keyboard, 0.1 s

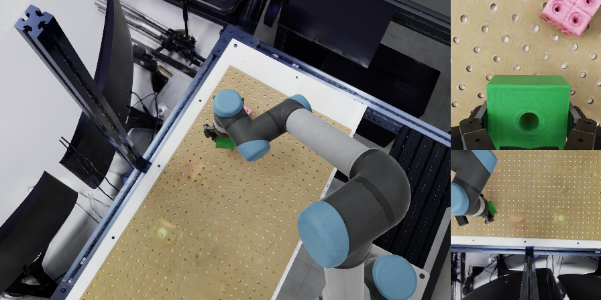R 10 1321 456, -1 100 0, 100 1 -9, 59. Camera 1387, 1 95 30, 100 -1 0

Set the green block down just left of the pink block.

> x40
